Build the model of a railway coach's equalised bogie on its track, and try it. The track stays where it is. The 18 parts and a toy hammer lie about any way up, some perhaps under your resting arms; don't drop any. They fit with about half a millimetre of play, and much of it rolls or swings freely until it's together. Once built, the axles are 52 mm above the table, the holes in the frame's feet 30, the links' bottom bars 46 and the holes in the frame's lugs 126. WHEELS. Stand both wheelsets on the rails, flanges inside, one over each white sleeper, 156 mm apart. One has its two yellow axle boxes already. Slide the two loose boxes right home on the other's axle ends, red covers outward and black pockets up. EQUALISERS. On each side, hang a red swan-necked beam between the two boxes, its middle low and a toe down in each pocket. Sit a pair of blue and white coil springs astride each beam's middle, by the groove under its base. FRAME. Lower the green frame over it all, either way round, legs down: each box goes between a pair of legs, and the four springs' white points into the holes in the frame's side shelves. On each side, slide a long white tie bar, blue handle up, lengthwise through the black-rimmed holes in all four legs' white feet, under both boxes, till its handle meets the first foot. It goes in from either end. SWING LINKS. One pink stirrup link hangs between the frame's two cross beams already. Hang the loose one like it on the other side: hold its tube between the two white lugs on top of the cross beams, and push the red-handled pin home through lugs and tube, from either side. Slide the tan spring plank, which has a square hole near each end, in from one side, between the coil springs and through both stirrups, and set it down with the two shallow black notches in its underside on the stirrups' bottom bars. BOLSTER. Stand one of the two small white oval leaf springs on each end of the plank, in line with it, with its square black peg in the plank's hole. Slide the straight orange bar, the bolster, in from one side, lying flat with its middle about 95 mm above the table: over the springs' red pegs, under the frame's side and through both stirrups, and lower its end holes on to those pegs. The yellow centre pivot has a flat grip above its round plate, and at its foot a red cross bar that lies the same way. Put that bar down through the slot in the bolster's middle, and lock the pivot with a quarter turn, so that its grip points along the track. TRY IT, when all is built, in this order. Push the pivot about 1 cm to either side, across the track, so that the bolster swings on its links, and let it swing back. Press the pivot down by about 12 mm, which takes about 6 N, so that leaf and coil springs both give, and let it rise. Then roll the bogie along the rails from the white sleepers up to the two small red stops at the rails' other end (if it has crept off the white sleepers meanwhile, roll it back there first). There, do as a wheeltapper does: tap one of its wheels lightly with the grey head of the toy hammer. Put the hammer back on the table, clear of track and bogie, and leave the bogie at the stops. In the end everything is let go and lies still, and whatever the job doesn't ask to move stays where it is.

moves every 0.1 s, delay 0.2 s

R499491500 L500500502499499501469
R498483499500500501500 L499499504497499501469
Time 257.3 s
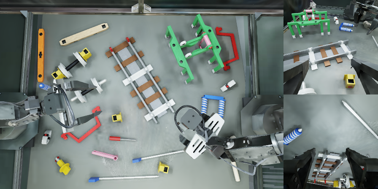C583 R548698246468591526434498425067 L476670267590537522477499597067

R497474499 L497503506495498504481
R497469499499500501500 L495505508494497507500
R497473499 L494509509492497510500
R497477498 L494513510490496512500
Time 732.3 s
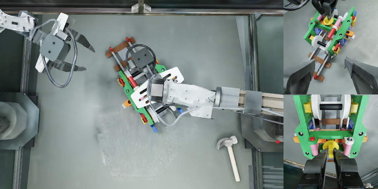C583 R515678278485596523415499448009 L471653293568571480546480586045

hold
R501500500500500499514
R501500500500500499508
R501500499500500500505
R499499500
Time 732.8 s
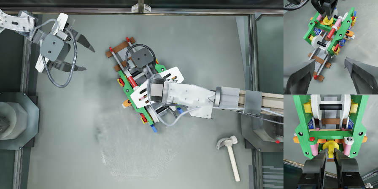C583 R515678278486596523415500448018 L471653293568571480546480586045

R500499500
R500500500
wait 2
R501497500
R500494499
R500493499
R499490499
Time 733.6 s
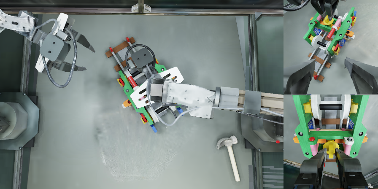C583 R515678278486596523415500448017 L471653293568571480546480586045

R496491498
R493493496
R492495495
R492497495
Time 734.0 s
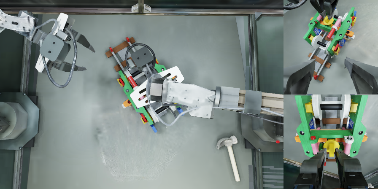C583 R515676278486596523414500448017 L471653293568571480546480586045

R493500494
R493500495
R493501495
R494500495
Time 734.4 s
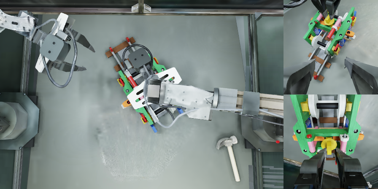C583 R512676277485596523414499448017 L471653293568571480546480586045

R496500496
R497500497
R498500498
R499500498
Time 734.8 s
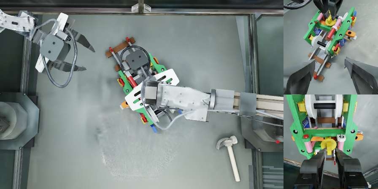C583 R512676276485596523414499448017 L471653293568571480546480586045

R499500498
R498499498
R499500498
hold
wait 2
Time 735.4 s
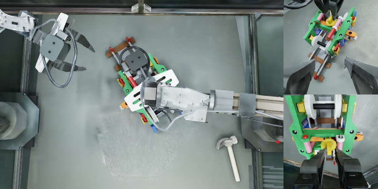C583 R511676276485596523415499448017 L471653293568571480546480586045

hold
R502499502
R506500505
R508500506
R511499507
R511497508
R511497508
R509497507
R506497504
